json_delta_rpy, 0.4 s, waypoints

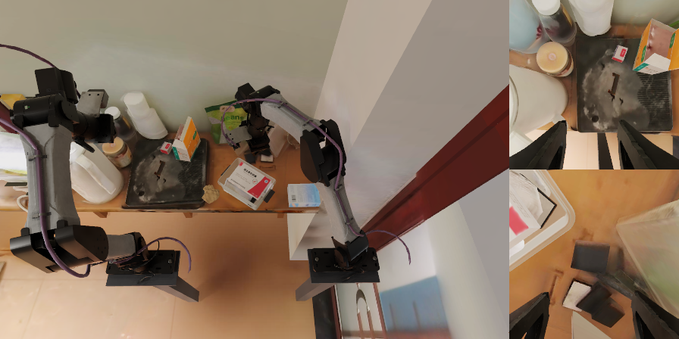R 384 -27 101, 2 16 -99, 93 37 8, 60. L 277 359 321, 49 2 -87, 2 -100 -1, 36. Camera -184 -23 922, 50 -1 -87, -1 -100 1

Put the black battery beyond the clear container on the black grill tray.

{"right": {"position": {"x": 3.7, "y": 0.8, "z": -88.2}, "rotation": {"roll": 0.1, "pitch": 0.0, "yaw": -0.2}, "grip": 0.68}, "left": {"position": {"x": -4.0, "y": 0.3, "z": -0.6}, "rotation": {"roll": -0.2, "pitch": 0.8, "yaw": 0.3}, "grip": 0.41}}
